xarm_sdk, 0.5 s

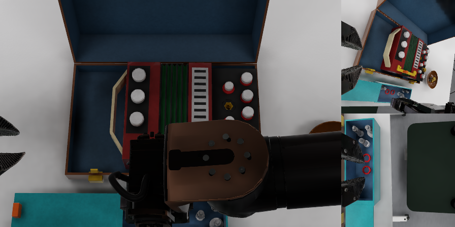R 290 29 67, 0 -1 -100, -3 100 -1, 26. L 375 243 155, 24 -69 -68, -94 -33 0, 30. Camera 159 0 861, 36 2 -93, 3 -100 -1
right.set_servo_cartesian([290.2, 28.9, 67.4, -179.6, 0.2, -178.4])
right.set_gripper_position(238)
left.set_servo_cartesian([375.4, 243.2, 155.2, 179.8, -47.2, -70.3])
left.set_gripper_position(269)

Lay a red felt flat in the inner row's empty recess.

right.set_servo_cartesian([289.8, 27.9, 29.7, -179.5, 0.1, -178.4])
right.set_gripper_position(236)
left.set_servo_cartesian([375.3, 242.9, 155.4, 179.8, -47.2, -70.2])
